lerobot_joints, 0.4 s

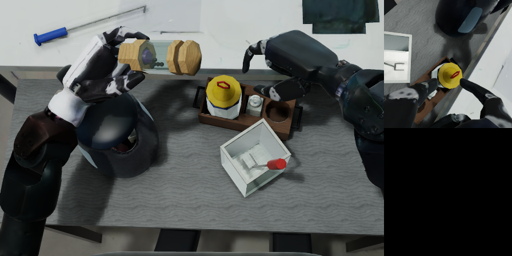R joints -37 -17 9 -10 -29 7 53, 464 -29 142, -5 59 -81, 77 54 34, 27, tips 0 100 167, -3 148 181, -10 98 117, -31 99 119, -48 100 120. L joints -25 26 -8 -9 -48 12 -16, 431 127 281, -20 -90 40, 96 -11 24, 41, tips -8 106 159, -6 171 167, 8 110 110, 33 113 109, 41 115 111. Camera 148 -3 849, 31 9 -95, 5 -100 -8
{"right_j1.pos": -37.2, "right_j2.pos": -17.1, "right_j3.pos": 9.4, "right_j4.pos": -9.5, "right_j5.pos": -28.6, "right_j6.pos": 7.0, "right_j7.pos": 52.9, "right_grip.pos": 30, "right_thumb_x.pos": -0.3, "right_thumb_y.pos": 99.8, "right_thumb_z.pos": 166.6, "right_index_x.pos": -3.0, "right_index_y.pos": 148.5, "right_index_z.pos": 181.1, "right_middle_x.pos": -9.7, "right_middle_y.pos": 97.9, "right_middle_z.pos": 117.1, "right_ring_x.pos": -30.7, "right_ring_y.pos": 99.1, "right_ring_z.pos": 119.1, "right_little_x.pos": -47.8, "right_little_y.pos": 100.4, "right_little_z.pos": 120.4, "left_j1.pos": -24.6, "left_j2.pos": 26.5, "left_j3.pos": -7.9, "left_j4.pos": -9.4, "left_j5.pos": -47.8, "left_j6.pos": 11.6, "left_j7.pos": -15.6, "left_grip.pos": 46, "left_thumb_x.pos": -7.8, "left_thumb_y.pos": 106.1, "left_thumb_z.pos": 159.1, "left_index_x.pos": -6.4, "left_index_y.pos": 171.2, "left_index_z.pos": 167.4, "left_middle_x.pos": 7.8, "left_middle_y.pos": 109.7, "left_middle_z.pos": 109.9, "left_ring_x.pos": 32.6, "left_ring_y.pos": 112.7, "left_ring_z.pos": 109.3, "left_little_x.pos": 41.3, "left_little_y.pos": 114.6, "left_little_z.pos": 111.1}

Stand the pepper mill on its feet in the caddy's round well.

{"right_j1.pos": -34.4, "right_j2.pos": -13.7, "right_j3.pos": 1.4, "right_j4.pos": -19.4, "right_j5.pos": -19.9, "right_j6.pos": 6.6, "right_j7.pos": 47.8, "right_grip.pos": 37, "right_thumb_x.pos": -0.3, "right_thumb_y.pos": 99.6, "right_thumb_z.pos": 166.7, "right_index_x.pos": -2.9, "right_index_y.pos": 147.7, "right_index_z.pos": 181.0, "right_middle_x.pos": -9.7, "right_middle_y.pos": 97.9, "right_middle_z.pos": 117.1, "right_ring_x.pos": -30.7, "right_ring_y.pos": 99.1, "right_ring_z.pos": 119.0, "right_little_x.pos": -47.8, "right_little_y.pos": 100.5, "right_little_z.pos": 120.4, "left_j1.pos": -24.6, "left_j2.pos": 26.5, "left_j3.pos": -7.9, "left_j4.pos": -9.4, "left_j5.pos": -47.8, "left_j6.pos": 11.6, "left_j7.pos": -15.6, "left_grip.pos": 0, "left_thumb_x.pos": -7.8, "left_thumb_y.pos": 105.9, "left_thumb_z.pos": 159.1, "left_index_x.pos": -6.4, "left_index_y.pos": 170.9, "left_index_z.pos": 167.4, "left_middle_x.pos": 7.8, "left_middle_y.pos": 109.7, "left_middle_z.pos": 109.8, "left_ring_x.pos": 32.6, "left_ring_y.pos": 112.7, "left_ring_z.pos": 109.3, "left_little_x.pos": 41.3, "left_little_y.pos": 114.6, "left_little_z.pos": 111.1}
